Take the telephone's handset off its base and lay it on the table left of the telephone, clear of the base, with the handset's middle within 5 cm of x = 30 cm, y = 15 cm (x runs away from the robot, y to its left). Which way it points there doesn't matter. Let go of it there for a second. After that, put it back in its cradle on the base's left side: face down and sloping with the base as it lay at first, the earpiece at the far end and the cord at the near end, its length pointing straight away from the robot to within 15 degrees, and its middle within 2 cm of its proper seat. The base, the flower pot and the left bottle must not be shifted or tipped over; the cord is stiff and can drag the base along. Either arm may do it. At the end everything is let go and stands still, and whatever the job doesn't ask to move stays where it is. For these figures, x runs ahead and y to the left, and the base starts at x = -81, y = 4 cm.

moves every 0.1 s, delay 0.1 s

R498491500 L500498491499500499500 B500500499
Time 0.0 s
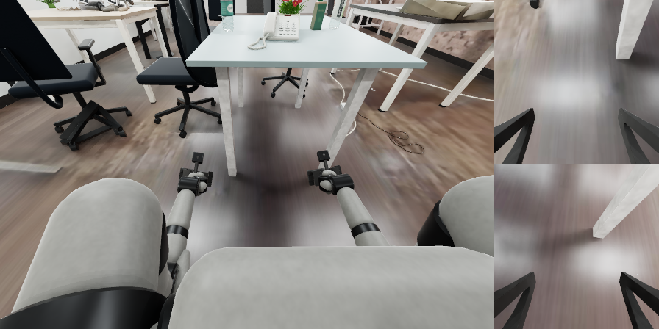C546 R586657385513565575597478502089e576605267 L443659384486565575598521500089e455606267

R497481500500501501500 L499497482497499499500
R494468501 L499496471495498498500
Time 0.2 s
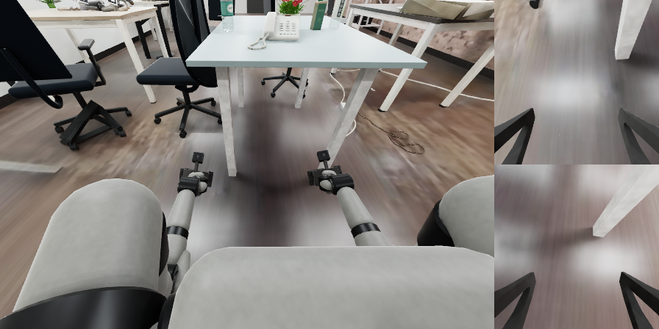C546 R585656384513565575598478502089e575605267 L444657383487565575598521500089e455606265

R493463500500501502500 L498498464494498498500
R496467500500502502500 L495498468495498498500
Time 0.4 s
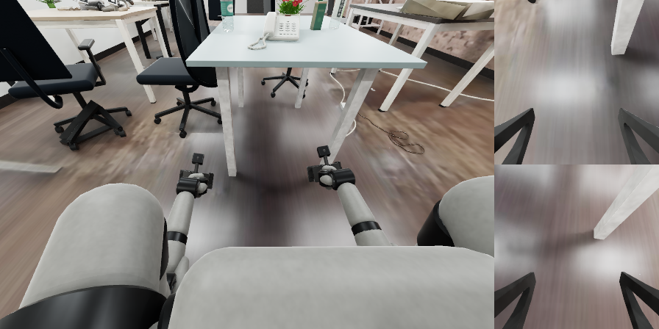C546 R583650385512566575598480502089e576605267 L445656378488568572598518499089e455607261

R496469499e494502501 L495498469495498499500
R497465499500502502500e493502502 L496496468494498498500e503506477
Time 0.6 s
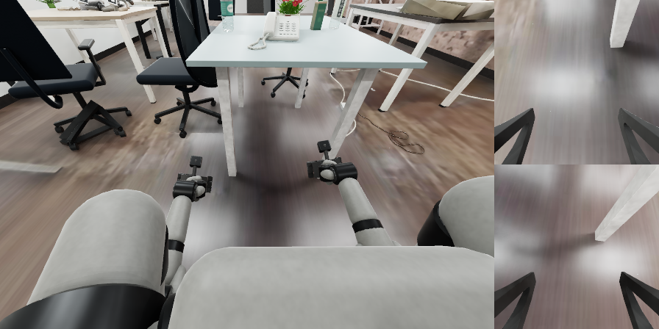C546 R582644384512566574598480502089e575605267 L445655372488570570599517500089e454609256

R492458501501501503500 L497494466494498498500e505506476
R493474501 L497499477496498498500
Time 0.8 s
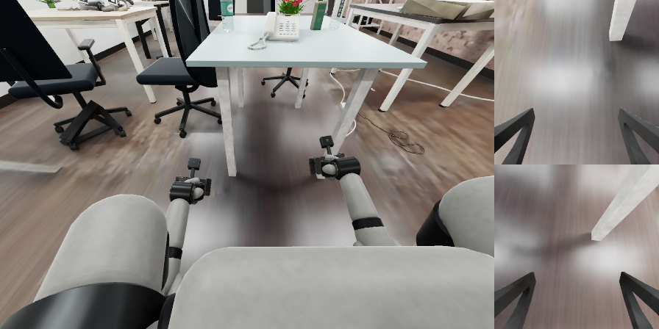C546 R582637384513567573598481500089e574605267 L445653366488573567599515501089e455610252

R495472502501501502500 L500499477496499498500
R494468499500502503500 L499497472495499497500
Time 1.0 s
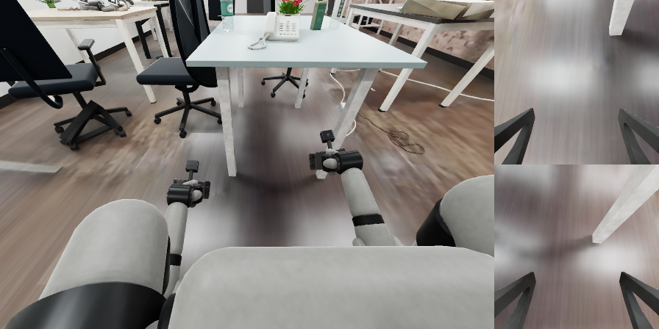C546 R580633384512567573598482500089e574605268 L445653361488575565599514501089e455610248

R492457501501501503500 L499494466495498497500
R496467503 L499499477496499498500
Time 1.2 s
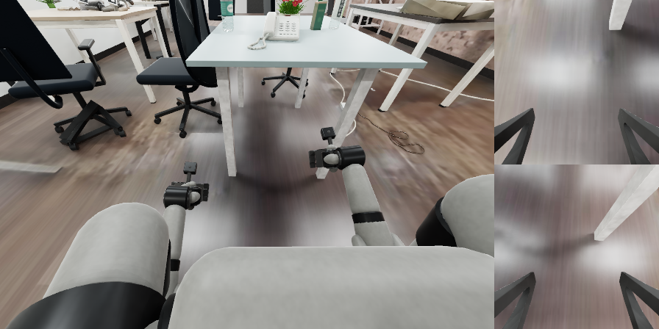C546 R579627383511568572599484500089e574605270 L445651356489577563599512502089e456611245

R497470502501501502500 L499499477496499499500
R495468499500502502500e491496513 L499496472495499498500
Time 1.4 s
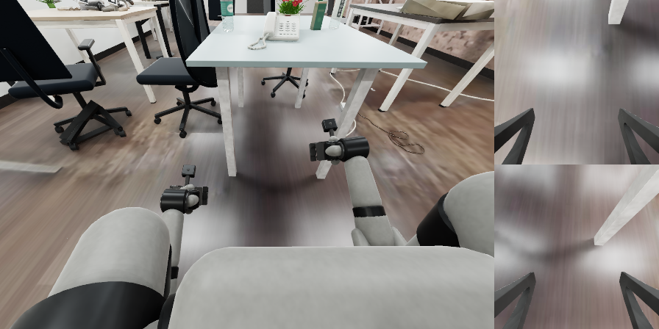C546 R578621384510568573599485500089e573604272 L445651351489578561599511503089e456611242

R492458501501502502500e490494517 L499494466495499497500
R494467503502501502500 L500499477496499498500
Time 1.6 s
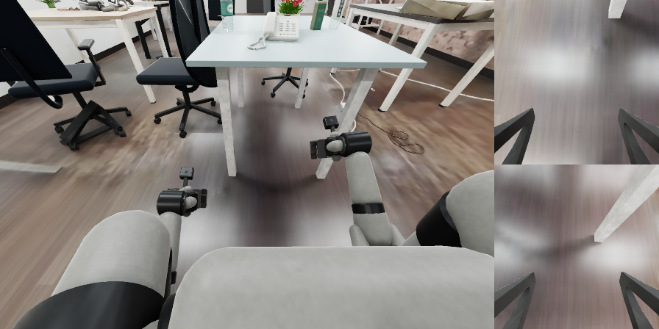C546 R577616383511569571599486498089e572603274 L445649346490580559599510504089e457611239

R494471502 L500499477496499498500
R494468499500501503500 L501496472495499498500
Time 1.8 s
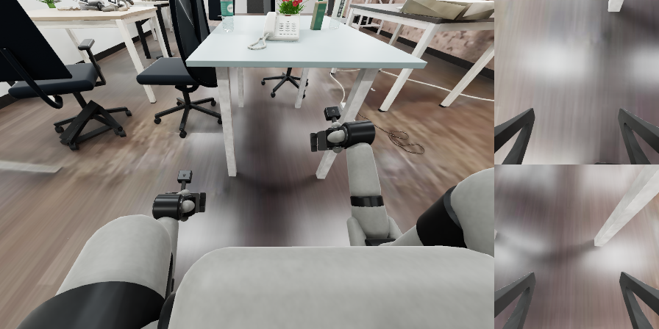C546 R575610384511569572599487498089e571602277 L445648342491582557600508504089e457611236

R492458500501501503500 L500494466494499497500
R495466502502501502500 L501499477496499498500
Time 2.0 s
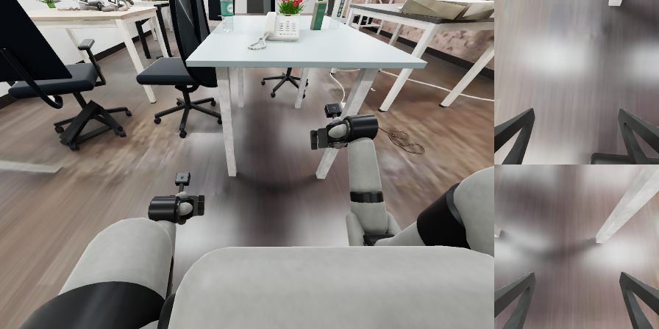C546 R574605383510570571599489498089e570600279 L446647336492584554600506505089e457611233

R495470501 L497497477496499500500
R495468499500502502500 L499495472495499499500
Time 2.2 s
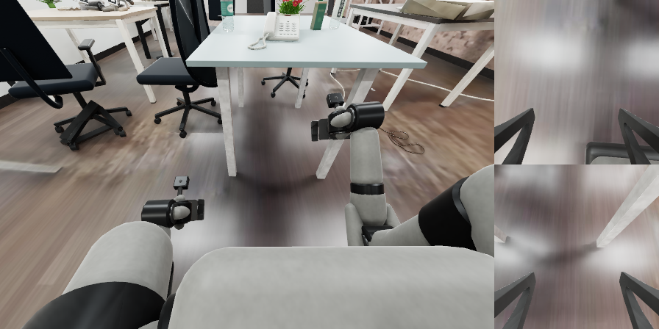C546 R572598384508569572600491497089e569598283 L446647332494585552600504506089e455610230

R496459501503501502500 L497493466494499499500
R499470499499502501500 L496494477496499500500
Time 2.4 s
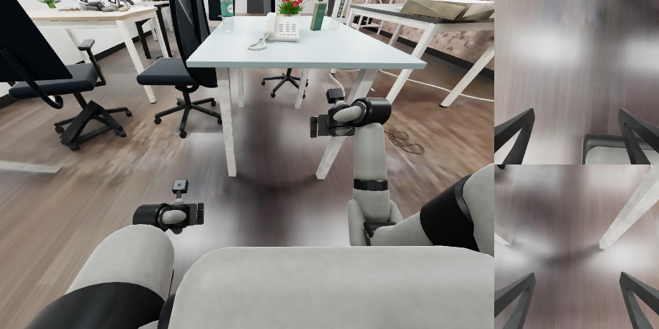C546 R571594384508568573600492497089e570597284 L447648326495587549600502506089e450608226

R499483498 L497494490
R497476498 L497493488497500500500
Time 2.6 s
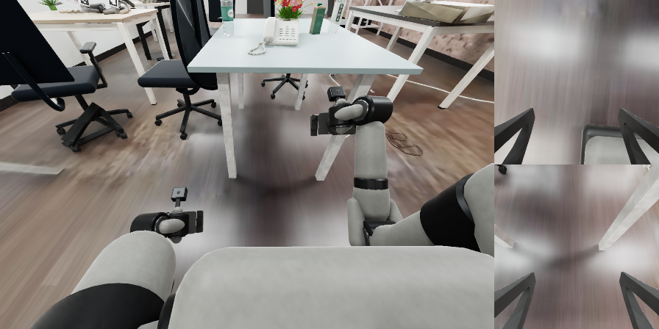C546 R571593384508568573600493496089e570597284 L446651323495588548600502507089e449606223

R496469499501501501500 L502492479496500498500e513472485
R495474498498501501500 L501495482497500499500e515472487
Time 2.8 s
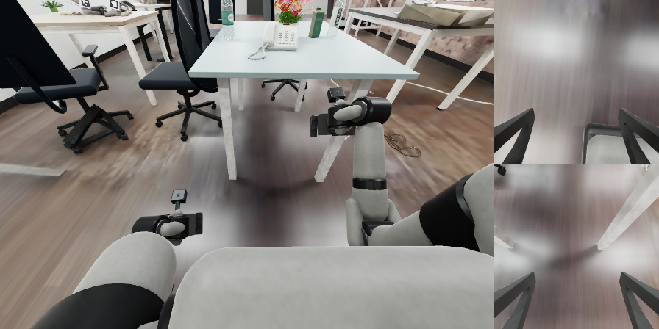C546 R571594384508568573600493495089e569597284 L446654321495588547600502507089e449606221

R495473498499501502500 L501494482497499498500
R496480497497501501500 L503493490
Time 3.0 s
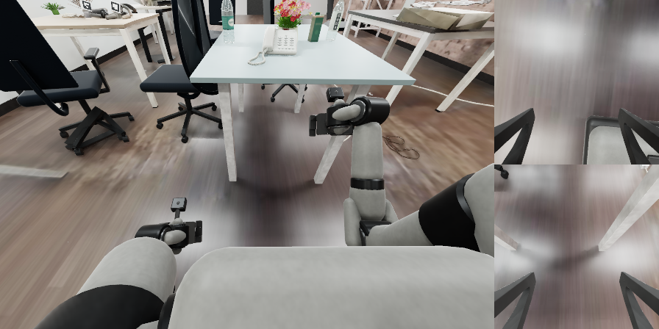C546 R569595384508568573600494495089e568597284 L445659317494589545600502508089e452606218

R498486497 L500494494
R497480498500501501500 L501497492498500499500e509481497
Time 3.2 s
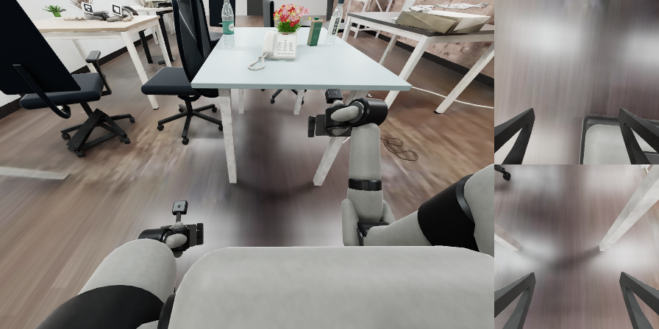C546 R569596384507569572600495495089e566598284 L446664316496589545600500509089e452606217

R497484497498501501500 L501497494e510480498
R495475498498501501500 L502498491498499499500
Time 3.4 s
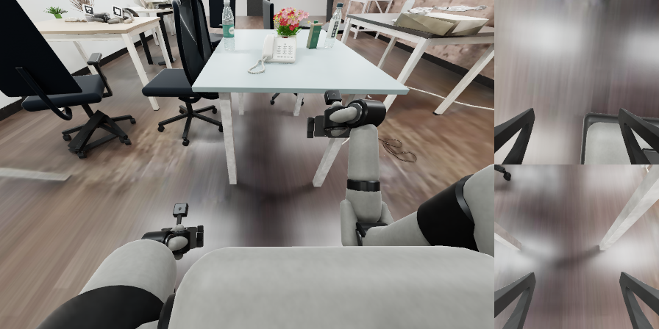C546 R568597384507569572600496494089e566598284 L445666315495589544600502508089e453606217

R494466499501501501500 L503496490497500499500
R495473498498501501500 L500494493
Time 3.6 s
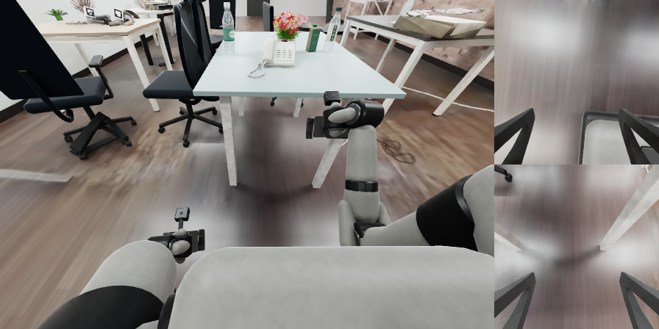C546 R567597384507569572600496494089e565598284 L446671314496590543600501509089e454606216

R498486497497501501500 L501495496
R496479498497502501500 L500495499e507477502
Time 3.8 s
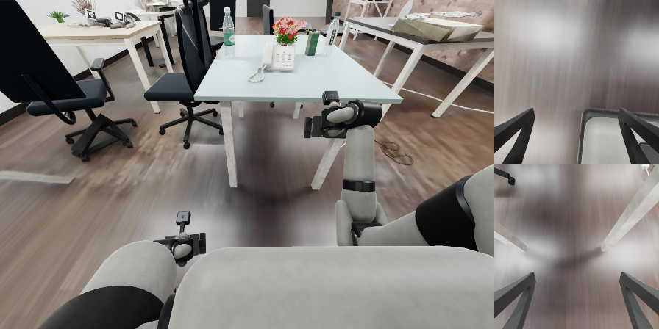C546 R566597384506569572600497494089e563599284 L446675312496591542600500509089e455607216

R493470501501502502500 L500496500e508477504
R493474500498501502500 L501496500
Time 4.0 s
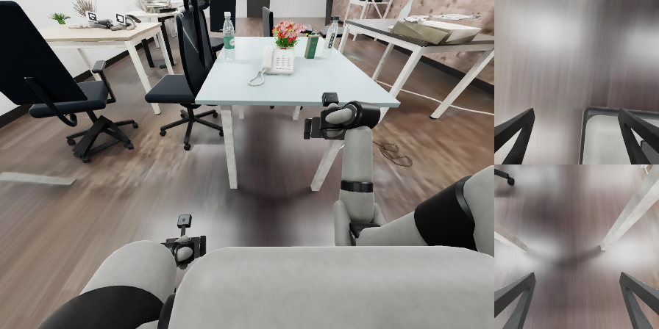C546 R566598384507570571600498493089e562599284 L446680311495591541600501509089e456607216

R494471500497501502500 L501494502
R497479499497501501500 L500496502
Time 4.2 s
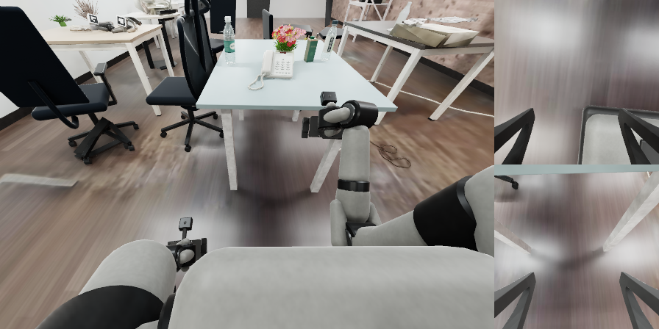C546 R564598384506570571600500492089e560599284 L446684311496591542600500509089e456607217

R493472501498502501500
R491467502498502500500 L502502499
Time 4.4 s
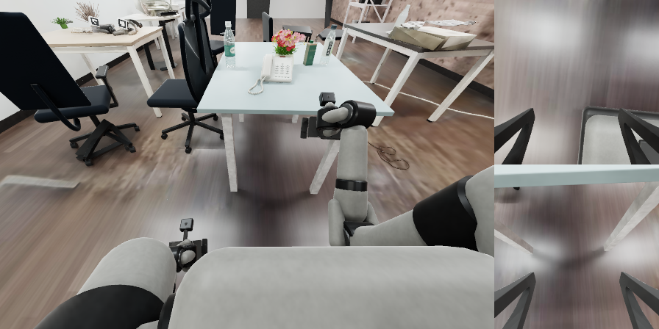C546 R563600384506571570600500491089e558599285 L446689312496591542600501509089e456608219

R487461505501501500500 L502503500
R493473502498501500500 L501502500
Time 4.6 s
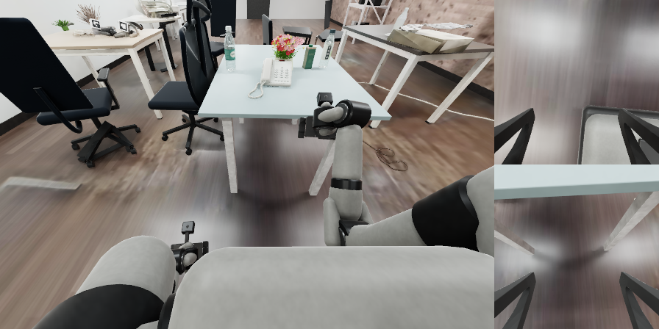C546 R561599385506571570600501490089e556598285 L446693312496591541600500509089e457608220

R498484501 L500503500
R495479503498502500500 L501503499
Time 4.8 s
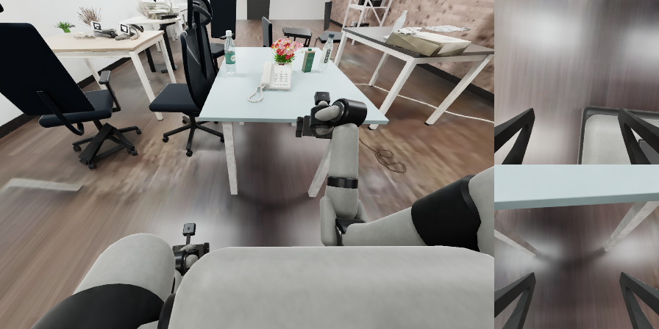C546 R560599386506572570599501490089e554598286 L446697312496591541600500509089e457609222

R491470507 L501506500e508482512
R485460510499502500500 L501506497e509477515
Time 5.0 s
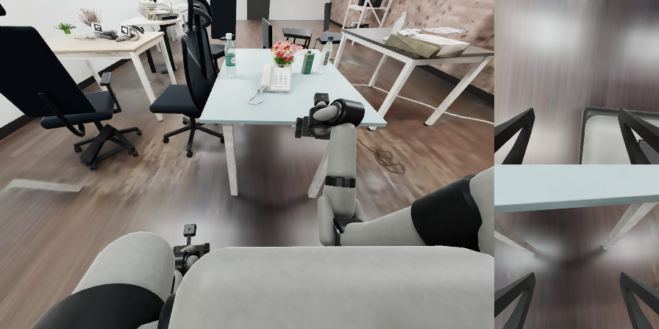C546 R558600387508573568599501488089e552597287 L446702312496591541600501508089e458610224

R491467507 L502501500
R491471506 L501499502
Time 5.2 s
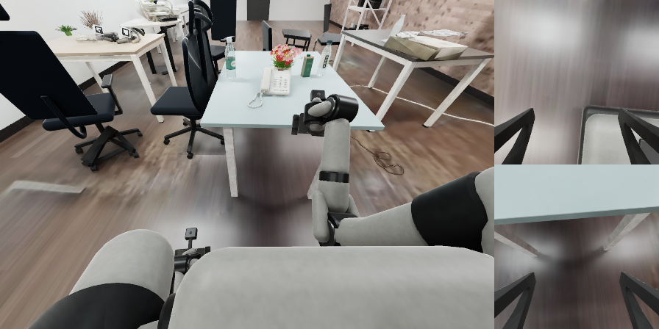C546 R556597389508572569599501487089e549596289 L446706311496591541600500509089e459611226

R492475506499502500500 L500503501
R491476507 L502505498
